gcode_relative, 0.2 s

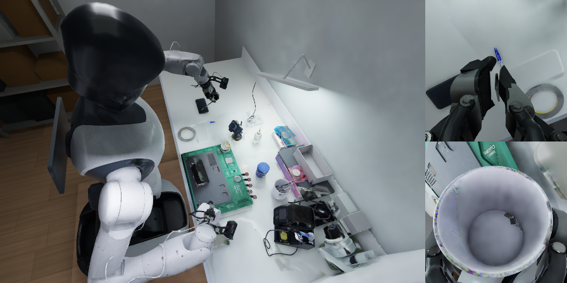R 244 -230 84, 27 57 -77, -49 -61 -62, 94. L 449 371 203, 37 -20 -91, -47 -88 -1, 3. Camera 173 -505 1085, 17 55 -82, 96 -28 1

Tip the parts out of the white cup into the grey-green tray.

T1 G91 G1 X-6.4 Y-5.4 Z-3.7 A0.5 B1.5 C-1.8 S52.7
T2 G91 G1 X0.0 Y0.0 Z0.0 A0.0 B0.0 C0.0 S0.0
